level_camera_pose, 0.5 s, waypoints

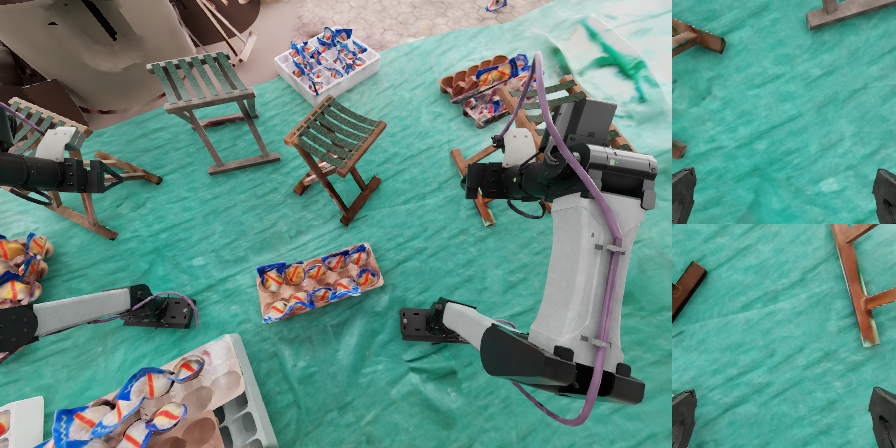R 316 462 285, 1 87 50, 100 0 -2, 90. L -564 470 315, 3 89 46, 100 0 -6, 90. Camera 788, -2 92 38, 100 2 0
R579615321501587550600500498090 L359618329503589546600500494090

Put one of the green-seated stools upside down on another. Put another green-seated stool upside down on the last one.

R587621323493580560598517489090 L351625334482587546597523495090
